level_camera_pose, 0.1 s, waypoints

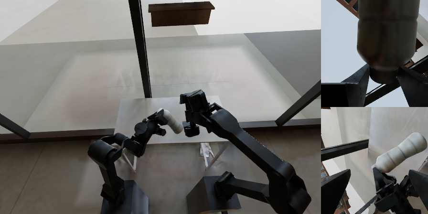R 88 538 397, -32 67 66, 14 73 -67, 86. L -20 629 474, 48 -5 88, -57 74 35, 34. Camera 845, -2 78 63, 100 3 0
R522635349468567566514573433086 L495657368548495588443574535034

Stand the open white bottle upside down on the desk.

R519635348467568566511572431086 L493657368546495589448580532024
